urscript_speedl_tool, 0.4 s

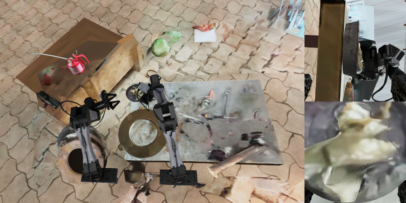R -165 1138 663, -60 75 27, 41 0 91, 93. L -359 1136 646, 91 1 41, 0 -100 2, 93. Camera 1158, -8 88 47, 100 9 0

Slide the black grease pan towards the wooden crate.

speedl(in_tool([0.001, 0.000, 0.000, 0.00, 0.00, 0.00]), a=5) # right
rq_move(1) # right
speedl(in_tool([-0.001, 0.002, 0.001, 0.00, 0.00, 0.01]), a=5) # left
rq_move(1) # left
